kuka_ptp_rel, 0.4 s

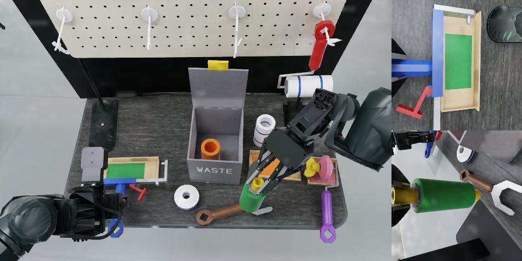R joints -73 -40 100 -74 145 20 -74, 412 -92 215, -45 56 -69, -75 -66 -4, 23. L joints -16 49 -40 -101 95 44 50, 425 241 61, 39 -5 -92, 0 -100 6, 22. Camera 145 -1 865, 52 5 -85, 1 -100 -5

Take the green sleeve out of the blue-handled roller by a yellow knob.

R: GRIP(0.0)
L: PTP_REL {A1 -0.04, A2 -2.92, A3 -2.50, A4 4.62, A5 -6.02, A6 -2.42, A7 -1.38}
L: GRIP(0.0)
